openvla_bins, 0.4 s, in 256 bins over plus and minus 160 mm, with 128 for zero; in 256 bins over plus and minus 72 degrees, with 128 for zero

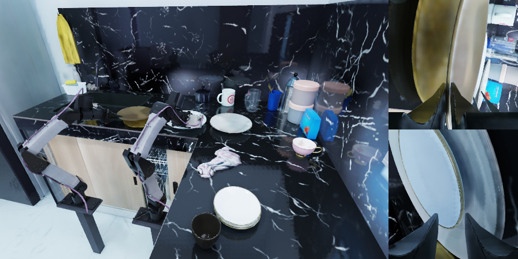R -66 -41 1084, 39 18 90, -18 98 -12, 24. L -419 -72 1121, 57 -7 82, 28 -92 -27, 4. Camera 549, 0 -87 -49

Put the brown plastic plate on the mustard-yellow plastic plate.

131 135 143 128 128 128 71 128 139 135 126 126 130 0
